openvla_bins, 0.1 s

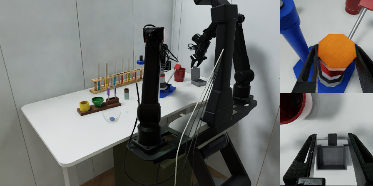R 378 -185 1450, -19 69 70, 90 -17 41, 40. L 128 -150 1216, 17 -3 99, 98 7 -17, 42. Camera 501, 0 -92 -39

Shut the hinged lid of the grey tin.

131 130 124 131 128 129 106 128 128 128 128 128 128 80
